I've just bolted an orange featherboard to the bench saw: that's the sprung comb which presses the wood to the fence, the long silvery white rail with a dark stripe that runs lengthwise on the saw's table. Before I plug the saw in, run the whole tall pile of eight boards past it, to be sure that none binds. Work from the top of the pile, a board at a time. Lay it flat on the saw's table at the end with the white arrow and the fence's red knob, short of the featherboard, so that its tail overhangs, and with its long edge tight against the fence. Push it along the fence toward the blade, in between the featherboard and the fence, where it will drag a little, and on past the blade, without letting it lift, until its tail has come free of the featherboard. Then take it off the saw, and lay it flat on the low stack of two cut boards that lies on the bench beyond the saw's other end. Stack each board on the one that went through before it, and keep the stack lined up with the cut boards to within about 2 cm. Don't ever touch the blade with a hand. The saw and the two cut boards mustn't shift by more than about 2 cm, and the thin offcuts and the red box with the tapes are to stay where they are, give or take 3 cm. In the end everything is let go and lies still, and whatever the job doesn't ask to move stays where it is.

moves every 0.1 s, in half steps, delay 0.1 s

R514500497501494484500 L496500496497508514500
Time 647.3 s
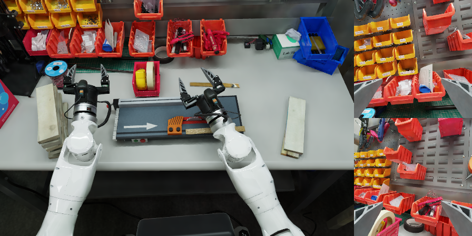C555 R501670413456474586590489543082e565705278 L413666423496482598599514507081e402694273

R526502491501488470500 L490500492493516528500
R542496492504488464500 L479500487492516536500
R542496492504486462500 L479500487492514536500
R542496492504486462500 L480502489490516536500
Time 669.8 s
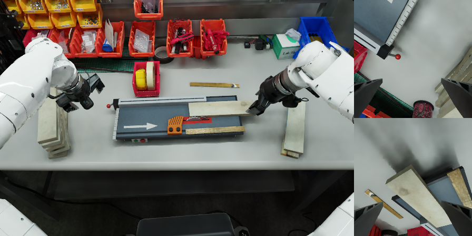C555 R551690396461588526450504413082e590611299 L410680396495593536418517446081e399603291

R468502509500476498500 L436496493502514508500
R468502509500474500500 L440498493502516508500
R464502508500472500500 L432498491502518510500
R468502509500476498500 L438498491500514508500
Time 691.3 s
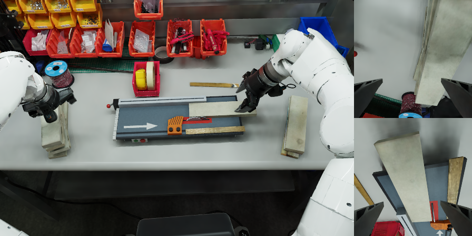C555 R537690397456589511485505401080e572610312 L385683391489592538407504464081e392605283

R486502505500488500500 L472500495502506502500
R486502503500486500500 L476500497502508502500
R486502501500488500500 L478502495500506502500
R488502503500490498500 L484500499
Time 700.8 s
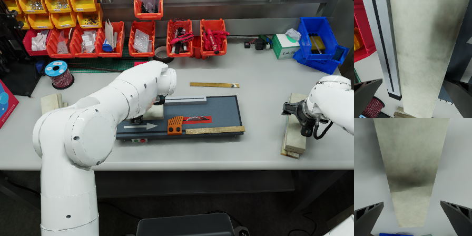C555 R596700386514589543405499531080e591597284 L446700400460586532501536407081e446602311

R501476488 L496498502
R500482490
R502486492
R502490492
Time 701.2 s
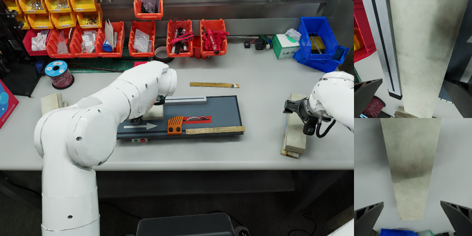C555 R596695385513589543405499531080e591595281 L445700400460586532501536407081e446602310

R502490492
R502490490
R502490492
R504496494 Le514496497
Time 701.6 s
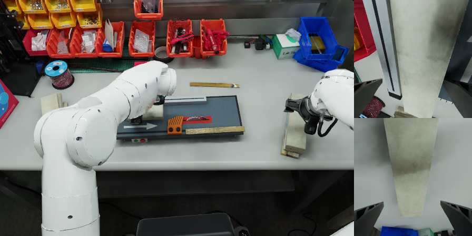C555 R596692384514589543405499531080e590594280 L445700400460586532501536407081e447602310

R504500496 Le514496497
R504504496
R504504496
R504504496
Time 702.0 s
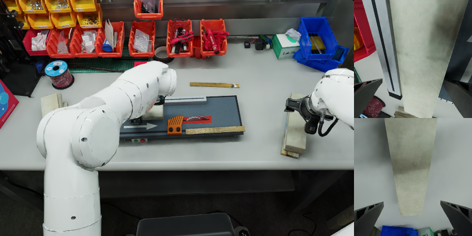C555 R596692384514589543405499531080e590594280 L445700400459585532501536407081e448602310

R504504496
R502502496
hold
hold
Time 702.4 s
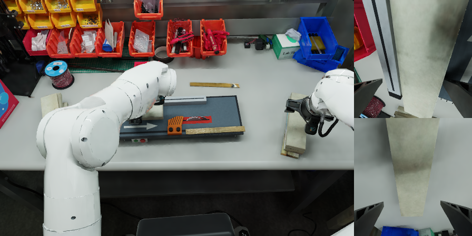C555 R596693384514589543405500531080e590594280 L445700400459585532501536407081e447601309

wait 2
L488498489500502498500
L477496477500502496500
L453498478499504486500
L443504483497508478500
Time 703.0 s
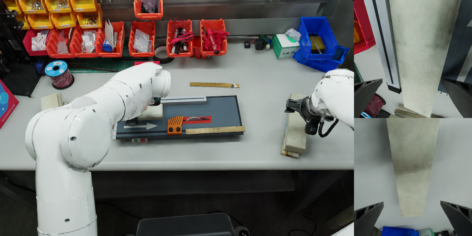C555 R596692383514589543405500531080e590594280 L438699398466587535499537407081e439598307

L442504489499504482500
L444504489497504482500
L440506491497508478500
L430502493499506478500
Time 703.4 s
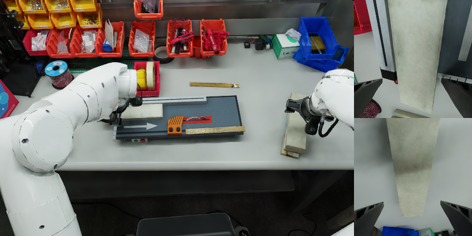C555 R596692383514589543405500531080e590594280 L426699398480591536500537407081e424596302

L434504491499506478500
L434504493497506478500
L436504493497504480500
L449502514499504484500e452532496
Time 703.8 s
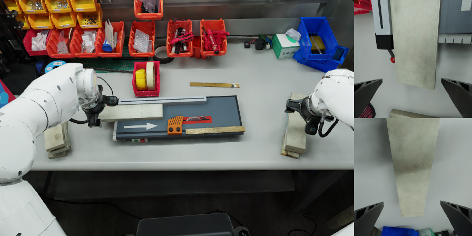C555 R596692383514589543405500531080e590594280 L414699397494593537500537407081e413598299

L463506528499504486500e469542513
L494508540498500492500
L514508543
L549506528
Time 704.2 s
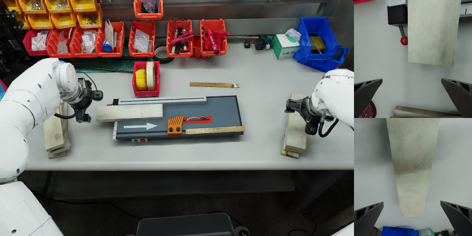C555 R596692383514589543405500531080e590594280 L409699405499593536501536407081e410604301

L562506509
L572506499
L574506497
L580504496498504496500e514498507
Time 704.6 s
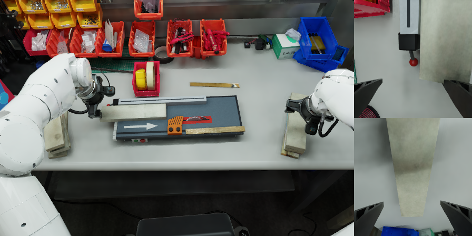C555 R596692383514589543405500531080e590594280 L420699407498593537501537407081e415604304

L584504496498504496500e514500507
L568506495
L574508493498504496500
L586508494498504494500
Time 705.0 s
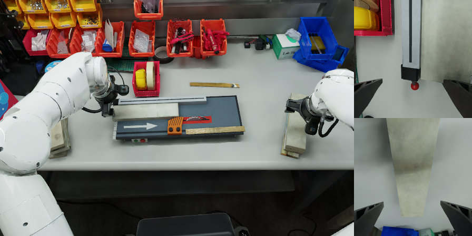C555 R596692383514589543405500531080e590594280 L433699408499593538501538407081e419604306

L580508492496504494500
L578508492496504496500
L584508492496504496500
L578508494496504494500
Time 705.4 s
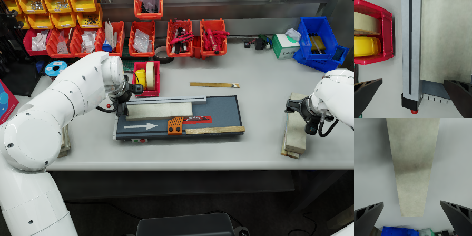C555 R596692383514589543405500531080e590594280 L445699407501593537501537407081e423604308

L576506494498504494500
L582506494
L581506490496504496500
L578508492496504496500e519514515
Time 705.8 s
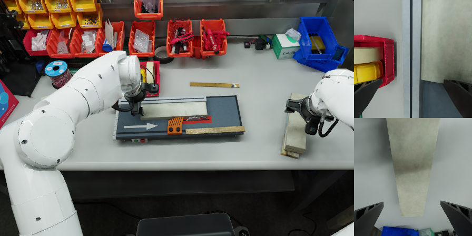C555 R596692383514589543405500531080e590594280 L458699408503593537501537407081e428605310

L580508492496502494500e521518515
L583508490496504492500
L579506490498504496500
L582506492498502496500
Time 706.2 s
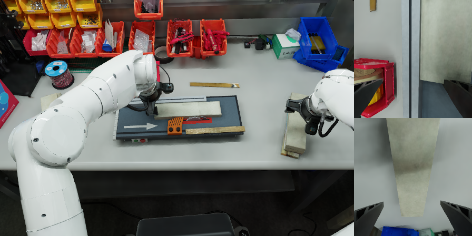C555 R596692383514589543405500531080e590594280 L469699408504593537501537407081e433607312

L578506492496504494500
L576506492496504494500
L580506492496502496500
L579508488496504496500
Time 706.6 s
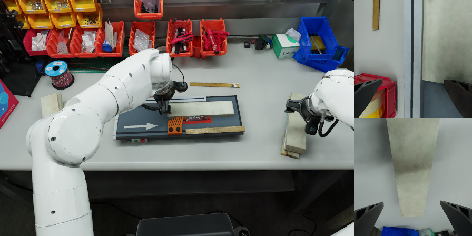C555 R596692383514589543405500531080e590594280 L483699408507593537502537407081e440609314

L579508490498504496500e532522511
L580506492498502494500
L575508485496504494500
L551508486496504496500
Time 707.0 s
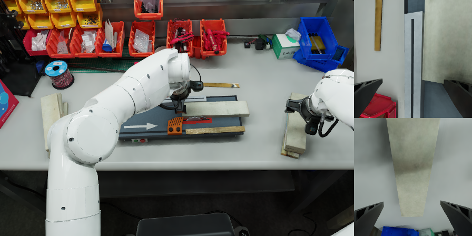C555 R596692383514589543405500531080e590594280 L496699408509592538501538407081e446612316

L532508491
L510494490
L491484488
L482452491
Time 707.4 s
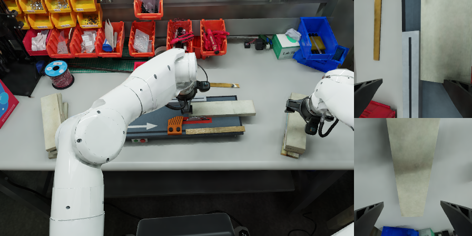C555 R596692383514589543405500531080e590594280 L497698408510592537501537407081e447611315

L484432493
L494452498
L500484498
L504506492
